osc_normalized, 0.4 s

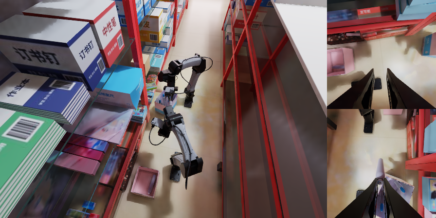R 140 -76 260, -9 49 -87, 99 9 -5, 15. L 147 204 238, 45 -3 -89, -10 -99 -2, 29. Camera 20 654 1130, 14 -58 -80, -97 -23 0

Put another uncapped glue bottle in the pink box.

[-0.123, 0.249, -0.050, 0.185, 0.189, 0.093, 0.81, -0.194, -0.201, 0.055, -0.039, -0.082, -0.438, 0.27]
